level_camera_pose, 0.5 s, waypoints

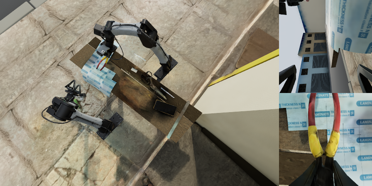R -223 958 469, -26 89 -37, -84 -2 54, 25. L -466 1021 261, 32 6 95, -3 100 -5, 97. Camera 1077, 1 98 18, 100 -1 0
R444740367474589463416498554025 L384755315532506595497600495097

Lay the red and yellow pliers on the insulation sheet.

R435744382474588461419501558014 L384755315532506595497600495098
